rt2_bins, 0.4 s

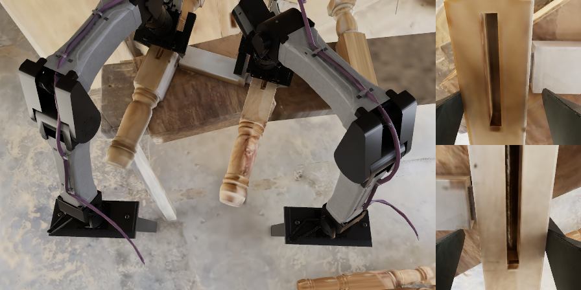R 356 -117 152, 39 -13 -91, -26 -97 2, 87. L 437 137 155, 39 -8 -92, -27 -96 -3, 86. Camera -44 -12 815, 30 0 -95, 3 -100 1

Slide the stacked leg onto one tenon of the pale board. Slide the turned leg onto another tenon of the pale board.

0 128 127 128 129 128 128 0 128 129 128 127 130 129 0
